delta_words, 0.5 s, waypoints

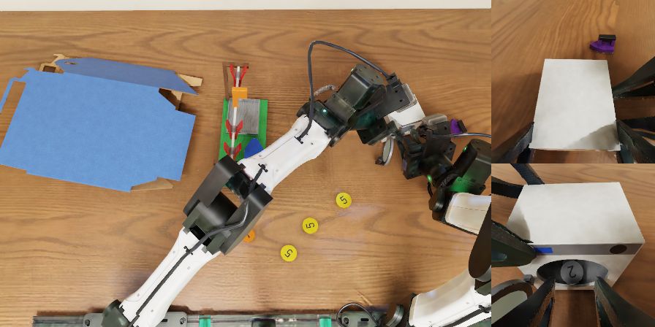R 355 842 347, -28 48 83, 95 3 31, 32. L 309 804 380, 79 55 26, 32 -2 -95, 60. Camera 883, 0 95 32, 100 0 0

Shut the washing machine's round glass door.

R left 6 up 46 near 69 tipnear 1 cw 9 tipleft 3 close 1 L right 0 tipaway 0 close 7
